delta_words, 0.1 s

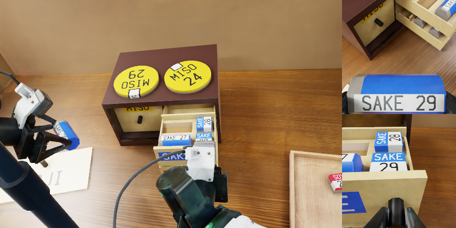R -13 561 388, 16 34 93, 99 -1 -16, 14. L -329 455 428, 60 67 44, 59 -1 -81, 76. Camera 700, -12 71 70, 99 16 0

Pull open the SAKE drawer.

R right 1 down 2 near 7 tipaway 1 cw 1 tipleft 1 close 14 L right 0 tipaway 0 close 41
